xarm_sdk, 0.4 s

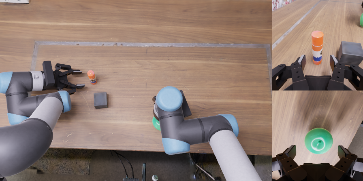R 407 -45 100, 0 1 -100, -94 -34 -1, 85. L 569 284 74, 24 -83 -50, -96 -28 0, 50. Camera 158 49 1246, 30 0 -95, 2 -100 0
right.set_servo_cartesian([407.4, -45.5, 100.0, -179.6, 0.2, -70.1])
right.set_gripper_position(849)
left.set_servo_cartesian([568.9, 283.5, 73.6, 179.6, -59.9, -73.4])
left.set_gripper_position(500)

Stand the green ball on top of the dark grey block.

right.set_servo_cartesian([405.8, -48.7, 85.9, -179.9, 0.4, -70.1])
right.set_gripper_position(850)
left.set_servo_cartesian([568.8, 283.5, 73.7, 179.8, -59.9, -73.5])
left.set_gripper_position(502)
